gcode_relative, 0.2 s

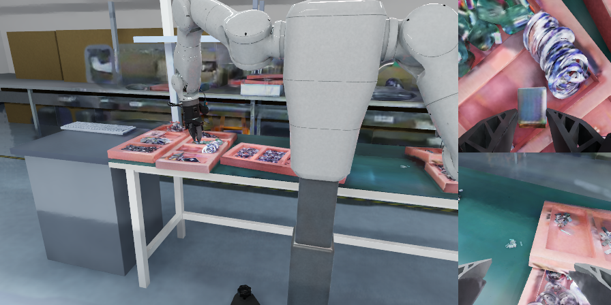R 356 -418 166, 74 28 -61, 36 -93 0, 79. L 354 517 75, 11 -9 -99, -62 -79 0, 26. Camera -859 0 464, 91 28 -32, 29 -96 0

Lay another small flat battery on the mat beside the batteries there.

T2 G91 G1 X16.6 Y-0.4 Z2.9 A1.5 B-1.0 C1.4 S0.0
